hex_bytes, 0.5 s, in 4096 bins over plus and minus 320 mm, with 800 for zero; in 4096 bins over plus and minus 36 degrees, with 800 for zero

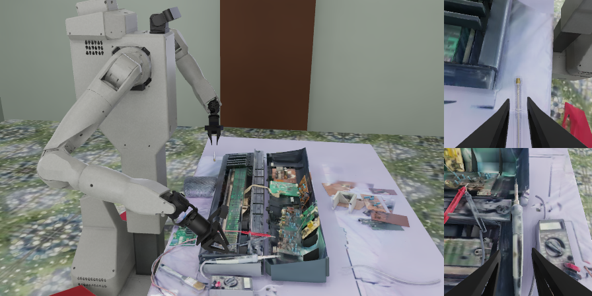R 10 784 1231, 74 67 -2, -4 1 -100, 43. L -42 802 2276, 2 79 -61, -100 0 -2, 24. Camera 891, 0 34 94, 100 0 0

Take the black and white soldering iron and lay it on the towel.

7908038CB8118117D0832800800800800800800B74
